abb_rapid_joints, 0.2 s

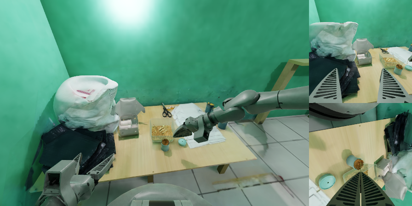R joints 49 -56 -131 -92 -30 30 2, 545 -92 129, 26 63 -74, 7 75 66, 0. L joints 127 -3 -9 -163 -5 18 -7, 337 256 231, 93 -1 -37, -1 -100 0, 119. Base. Camera 37 27 678, 84 0 -54, 0 -100 0
T_ROB_R: MoveAbsJ [49.3,-55.7,-131.0,-92.0,-30.3,29.6,1.7], vmax, fine, tool0;
T_ROB_R: g_MoveTo 0.0;
T_ROB_L: MoveAbsJ [126.6,-3.1,-8.6,-163.0,-5.4,17.9,-6.5], vmax, fine, tool0;
T_ROB_L: g_MoveTo 119.0;
Set_base [0.0,0.0,0.0];

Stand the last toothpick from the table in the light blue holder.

T_ROB_R: MoveAbsJ [48.8,-57.5,-130.2,-95.0,-36.5,27.0,-0.1], vmax, fine, tool0;
T_ROB_L: g_MoveTo 118.9;
